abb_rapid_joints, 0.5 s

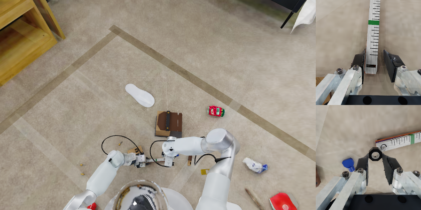R joints 18 68 -108 85 -18 3 -36, 369 -126 68, 1 1 -100, 16 99 2, 21. L joints 50 -69 7 -68 14 2 49, 355 1 16, 8 -67 -74, -99 -12 0, 29. Camera 80 -30 1531, 43 -2 -90, -1 -100 2
T_ROB_R: MoveAbsJ [18.4,67.7,-108.1,85.1,-18.4,3.1,-36.3], vmax, fine, tool0;
T_ROB_R: g_MoveTo 21.4;
T_ROB_L: MoveAbsJ [50.1,-68.8,6.6,-67.9,14.2,1.7,49.1], vmax, fine, tool0;
T_ROB_L: g_MoveTo 29.4;

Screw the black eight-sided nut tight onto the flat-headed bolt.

T_ROB_R: g_MoveTo 0.0;
T_ROB_L: MoveAbsJ [49.5,-68.8,6.7,-67.3,14.0,1.5,49.9], vmax, fine, tool0;
T_ROB_L: g_MoveTo 19.4;
